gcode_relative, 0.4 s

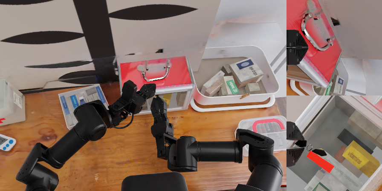R 527 -83 205, 100 3 -2, -4 77 -63, 15. L 560 -63 266, 66 -62 -43, -68 -73 0, 0. Camera 20 16 1231, 46 -3 -89, -9 -100 -1

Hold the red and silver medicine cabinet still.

T1 G91 G1 X-0.6 Y0.4 Z-0.5 A0.0 B0.3 C-0.1 S33.9
T2 G91 G1 X-0.4 Y-0.1 Z0.2 A0.0 B0.0 C0.1 S0.0
